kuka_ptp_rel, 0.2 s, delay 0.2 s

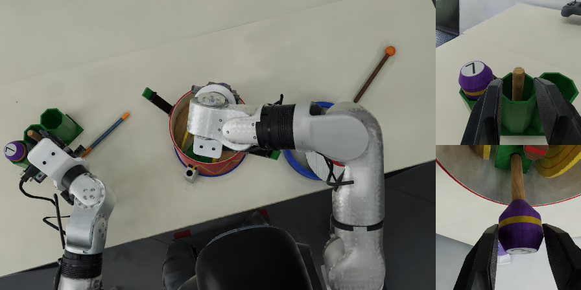R joints -125 -34 106 -4 1 18 72, 341 -40 169, 47 -22 -85, 42 91 0, 36. L joints -16 45 -7 -17 -60 21 61, 350 303 118, 80 54 -27, 56 -83 -1, 27. Camera 86 30 932, 21 -5 -98, -24 -97 0

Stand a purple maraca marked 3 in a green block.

R: PTP_REL {A1 0.11, A2 0.22, A3 0.01, A4 0.39, A5 -0.02, A6 -0.15, A7 -0.03}
R: GRIP(0.0)
L: GRIP(28.1)
